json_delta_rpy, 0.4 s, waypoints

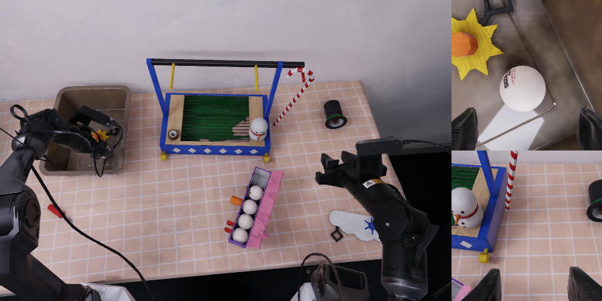R 250 -306 263, 77 6 -63, 6 -100 -2, 39. L 410 304 82, 21 -12 -97, -50 -87 0, 64. Camera 4 -29 856, 43 -5 -90, -8 -100 2

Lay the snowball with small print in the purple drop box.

{"right": {"position": {"x": 0.0, "y": -0.1, "z": -0.1}, "rotation": {"roll": -0.1, "pitch": 0.0, "yaw": 0.0}, "grip": 0.40}, "left": {"position": {"x": 13.9, "y": 1.2, "z": -51.3}, "rotation": {"roll": -0.3, "pitch": 0.4, "yaw": 0.5}}}
